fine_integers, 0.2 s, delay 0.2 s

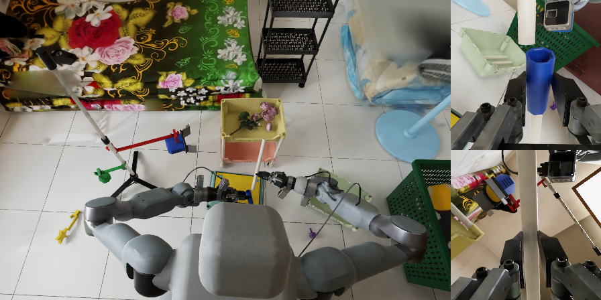R 425 -103 400, 25 97 -6, -76 23 60, 14. L 350 -70 319, 8 -99 -14, -79 -14 59, 23. Camera -48 40 1535, 45 1 -89, 6 -100 2
42524,-10282,40001,-6145,17569,14580,1443,34978,-6963,31891,16068,-7326,7441,2338

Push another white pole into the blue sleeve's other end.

42283,-8183,41053,-5773,17045,15078,0,34957,-6982,31904,16068,-7318,7436,0
